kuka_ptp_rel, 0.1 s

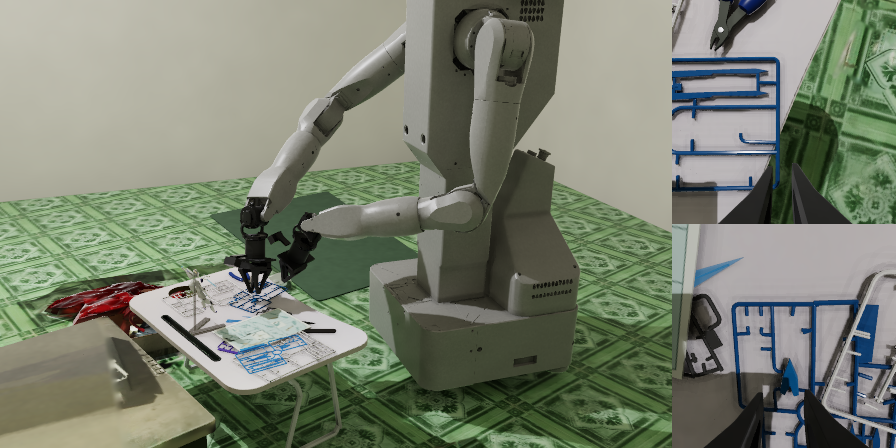R joints -48 -21 86 57 -74 -48 -3, 605 -21 41, 10 24 -97, 57 -81 -14, 25. L joints 8 6 -37 -75 -15 44 28, 499 -86 34, 29 -39 -87, -81 -58 0, 12. Torso joints -590. Base. Camera 952 1846 926, -28 -90 -34, -95 30 0

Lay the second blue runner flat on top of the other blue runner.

R: PTP_REL {A1 -0.09, A2 -0.03, A3 0.72, A4 0.00, A5 -0.60, A6 0.11, A7 -0.10}
R: GRIP(25.3)
L: PTP_REL {A1 0.00, A2 -0.01, A3 -0.27, A4 0.00, A5 0.52, A6 -0.02, A7 -0.20}
L: GRIP(12.7)
